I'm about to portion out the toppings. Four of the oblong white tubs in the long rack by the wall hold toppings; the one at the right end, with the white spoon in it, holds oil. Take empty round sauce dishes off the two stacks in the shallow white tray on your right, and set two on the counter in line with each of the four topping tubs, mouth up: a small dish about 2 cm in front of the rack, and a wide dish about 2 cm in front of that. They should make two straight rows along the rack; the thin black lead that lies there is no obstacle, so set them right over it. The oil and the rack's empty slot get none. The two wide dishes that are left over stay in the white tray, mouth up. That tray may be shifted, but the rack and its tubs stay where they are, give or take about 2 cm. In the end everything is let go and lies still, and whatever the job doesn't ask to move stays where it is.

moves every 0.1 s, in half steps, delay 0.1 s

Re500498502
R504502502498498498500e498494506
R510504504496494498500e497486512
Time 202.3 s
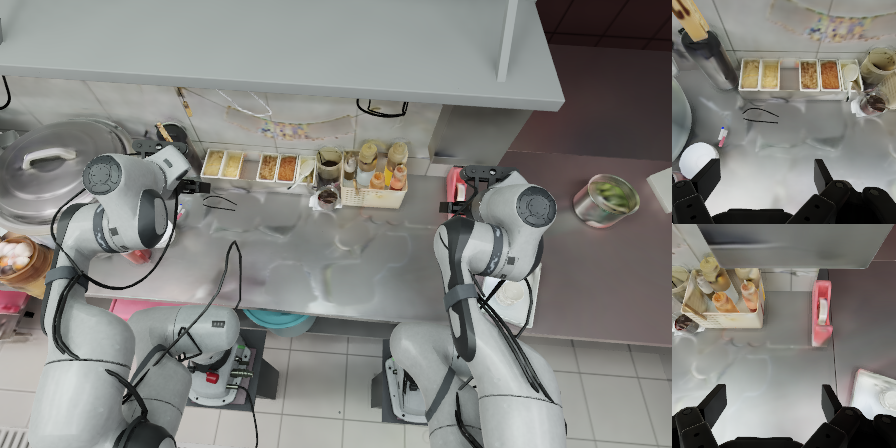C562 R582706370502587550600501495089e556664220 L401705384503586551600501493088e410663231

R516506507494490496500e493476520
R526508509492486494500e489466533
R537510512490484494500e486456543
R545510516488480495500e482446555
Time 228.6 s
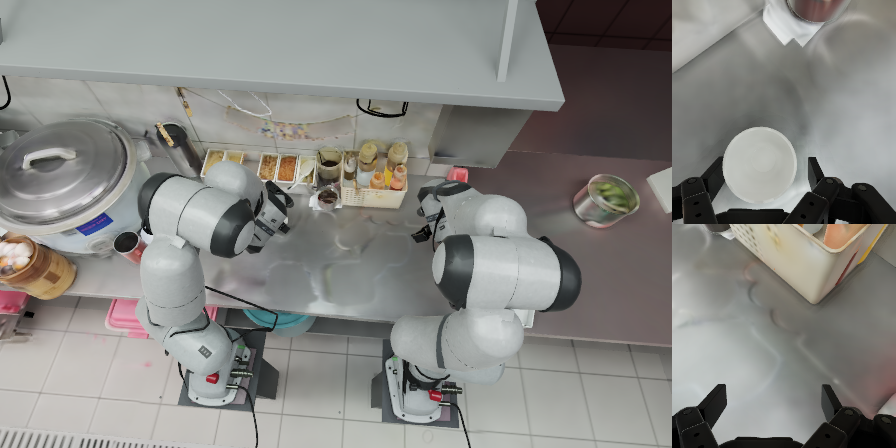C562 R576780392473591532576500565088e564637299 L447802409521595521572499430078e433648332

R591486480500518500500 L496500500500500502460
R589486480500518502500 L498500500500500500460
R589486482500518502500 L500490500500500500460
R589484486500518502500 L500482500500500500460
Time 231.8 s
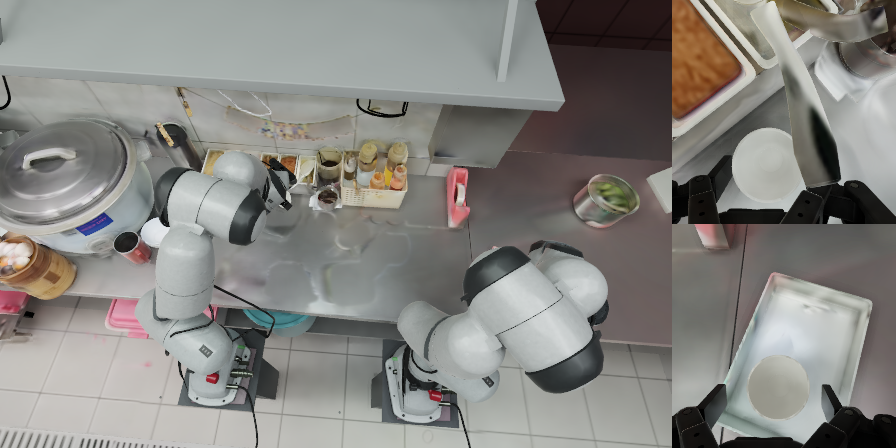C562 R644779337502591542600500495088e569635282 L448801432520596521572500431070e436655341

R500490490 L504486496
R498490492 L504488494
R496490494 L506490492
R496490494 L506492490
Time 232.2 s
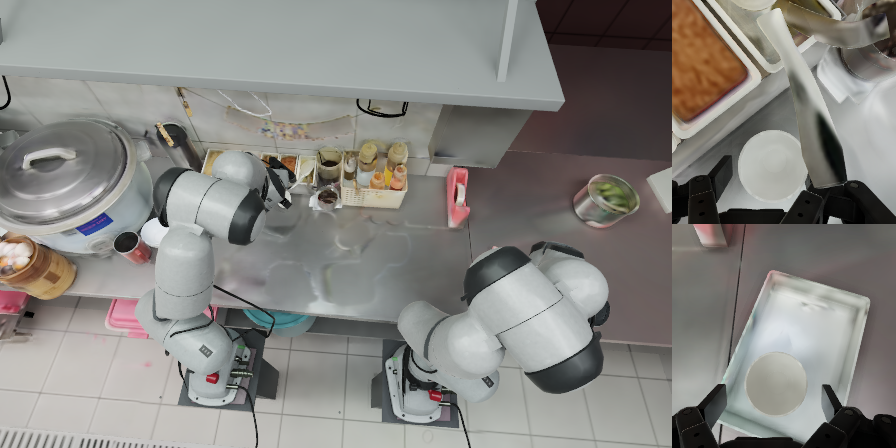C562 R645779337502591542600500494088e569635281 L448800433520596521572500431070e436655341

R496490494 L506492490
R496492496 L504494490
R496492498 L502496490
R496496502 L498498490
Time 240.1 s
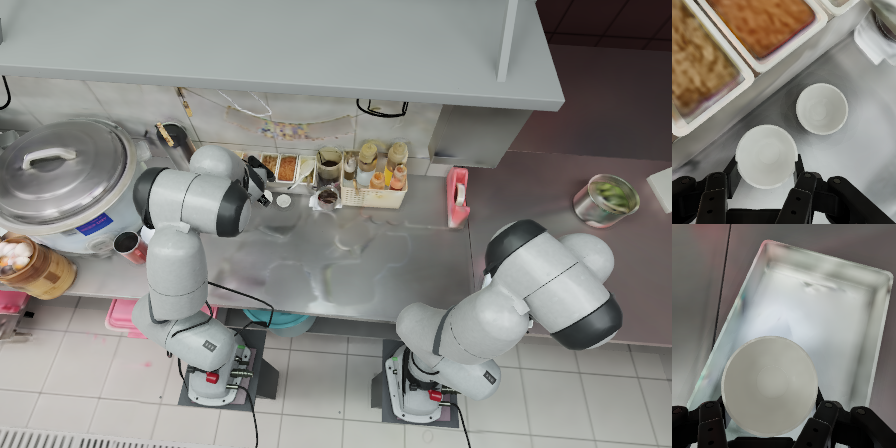C562 R645794336503591542600500494066e583639296 L430799433520596521572500431051e428653341

R498494500500498500460 L500494502500500500460
R500478500500498500460 L500478502500500500460
R500460500502500500460 L500460502
R500446502 L488442503
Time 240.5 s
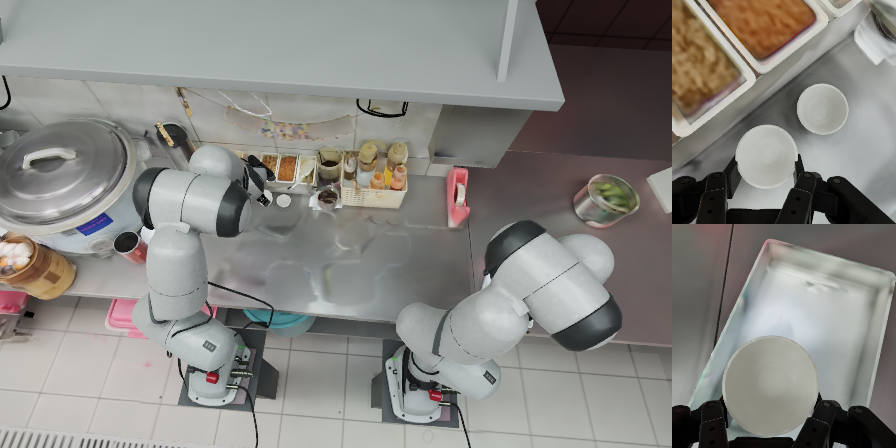C562 R645793336502591541600500495065e582638295 L429798433520596520572500430051e428652341

R500436502 L476432499
R500446502 L448450496
R498460502 L426472491
R498476500 L411492490
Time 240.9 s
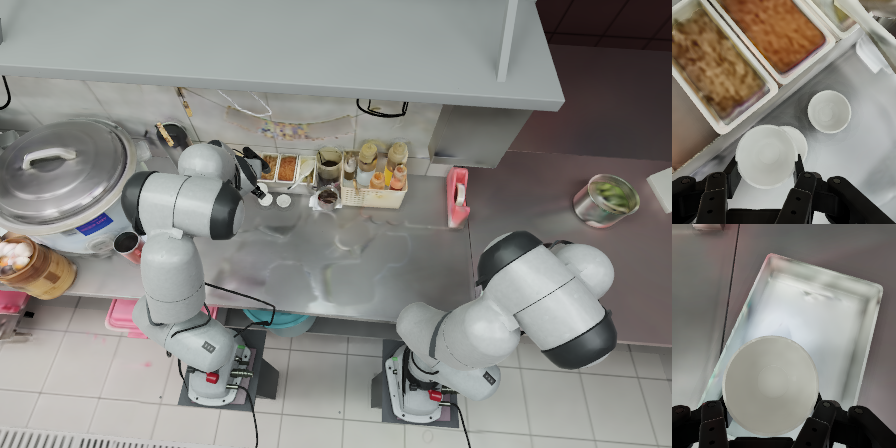C562 R645787336502591541600500495065e577636289 L425790436520596521572500431051e425649338

R498488500 L404504492
R500494500 L404506494
R502496500 L406508498
R504496502 L410508504
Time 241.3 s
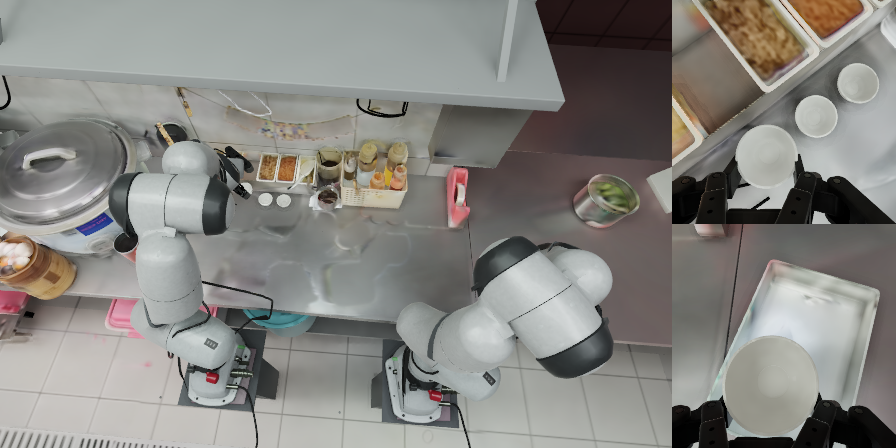C562 R644785336502591542600500495065e575636286 L410790435520596520573499432051e421649338

R504496502 L414510510
R504496502 L427524513
R504496500 L439538515
R504498500 L461538514
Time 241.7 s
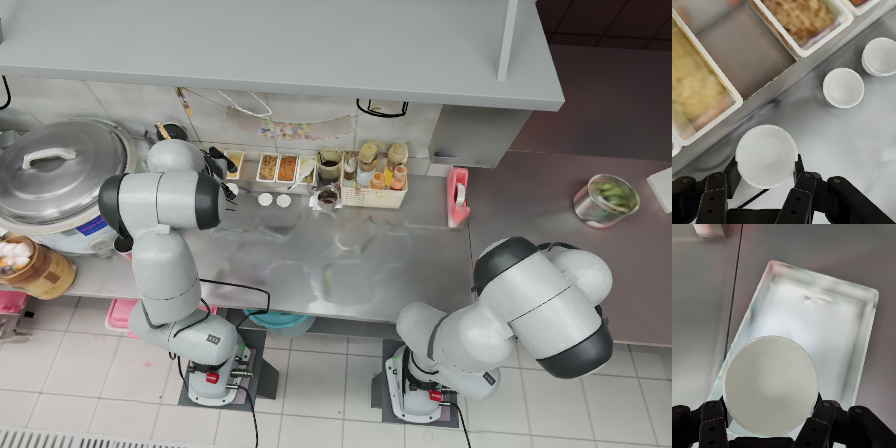C562 R644784336502591542600500495065e574636286 L398790434520596520573499432051e416649339

L481548515
L495550518
L501544518
L499544518
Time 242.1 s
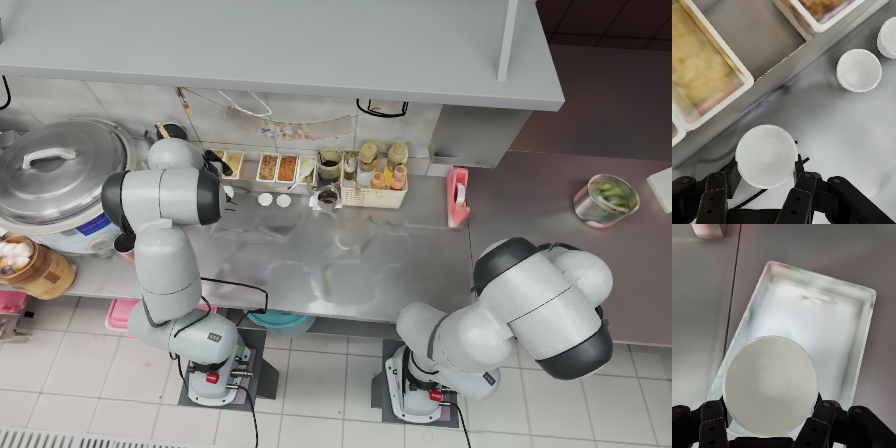C562 R645784336503590542600500494065e574636286 L394794434520596519572498431051e415652343

L497540518
L497534516506502500490
L495530516506502500490
L495528516506500502490
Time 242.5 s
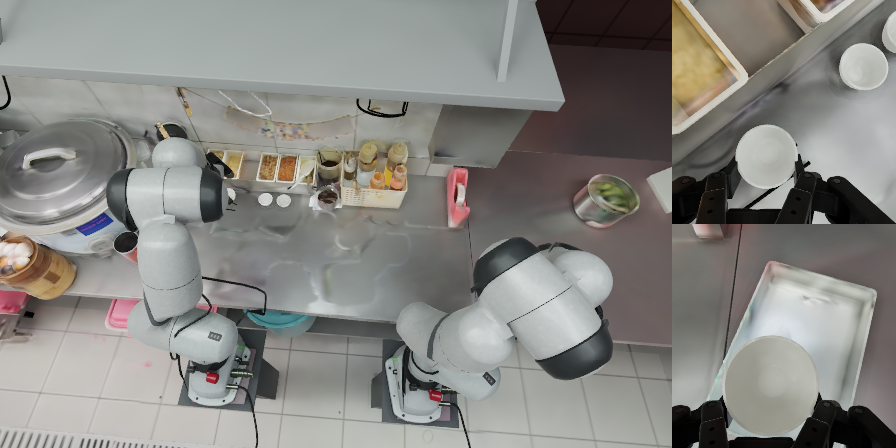C562 R645784336503590543600500494065e574636286 L394798434521596518572497431051e415654346

L495522516506500502490
L495520516506500502490
L495516516506500502490
L493516514506500502490
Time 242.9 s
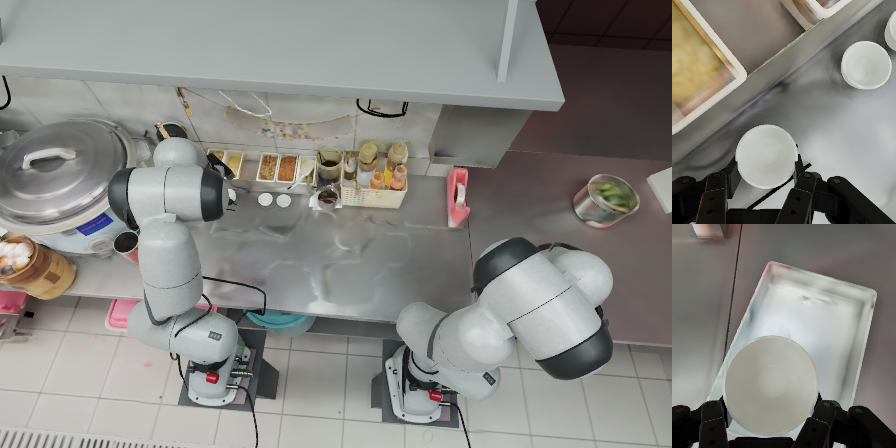C562 R645784336503590543600500494065e574636286 L395799434521596518572497431051e415655347

L493514514506500502490
L495514514506500502490
L495512512504500502519
L496508508504502502519
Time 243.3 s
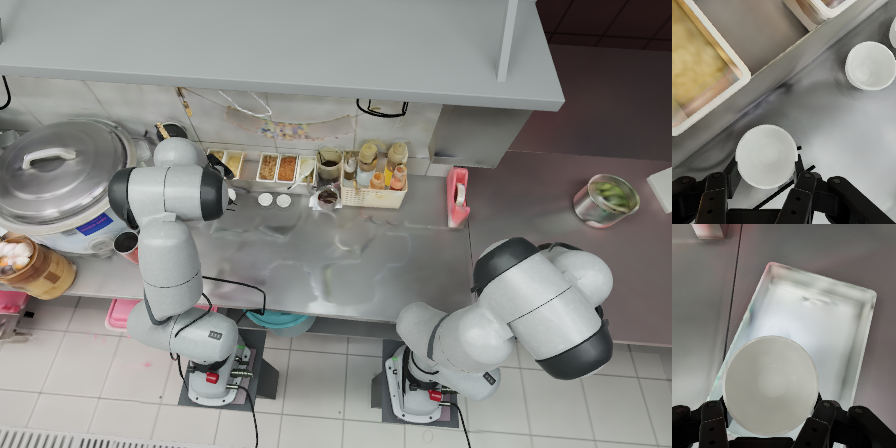C562 R645784336503590543600500494065e574636286 L394800435521596520572498431051e415655347

L498496504502502502519
L500488502502500500513
L500486500
L502486496
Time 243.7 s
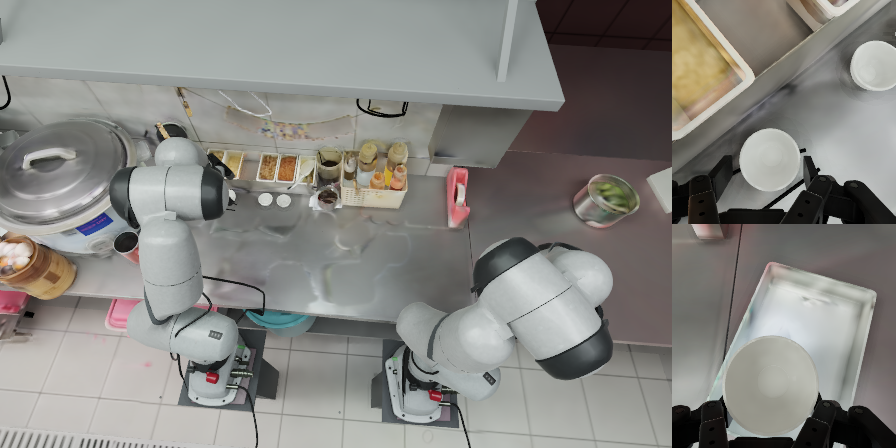C562 R645784336503590543600500494065e574636286 L394801436521596521572500430070e415656348

L502488496
L502488494
L502488494
L502488494
L502488494
L502490492
L500494490
